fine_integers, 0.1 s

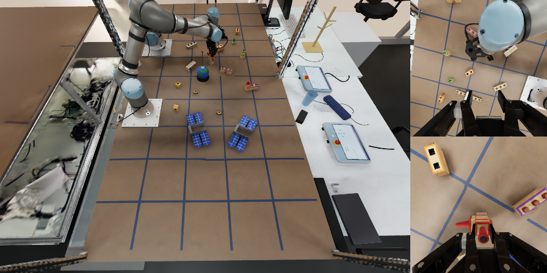R 485 145 90, -1 0 -100, 50 -86 -1, 31. L 480 281 398, 0 0 -100, -97 -26 0, 55. Camera 434 -1131 991, -1 49 -87, 100 -1 -1
48463,14476,8987,-30304,-8175,145,3115,48048,28128,39825,24882,-19150,1,5532

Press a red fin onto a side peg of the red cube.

48406,14343,8594,-30304,-8161,161,26,48044,28122,39812,24890,-19151,-3,5559
